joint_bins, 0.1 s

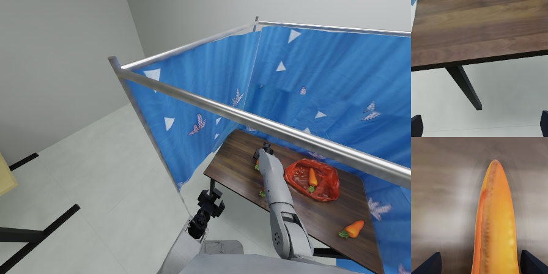R joints -18 -3 -10 64 -25 -49 -28, 675 -370 32, 42 -23 -88, -48 -88 -1, 59. L joints -27 16 -27 -117 -9 34 4, 360 11 127, 69 -39 -61, -57 -81 -12, 89. Torso joints -183. Base. Camera 158 62 861, 66 0 -75, 0 -100 0

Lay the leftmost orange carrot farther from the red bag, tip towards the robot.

126 127 128 123 128 129 128 170 128 128 128 128 128 128 128 253 128 128 128 128
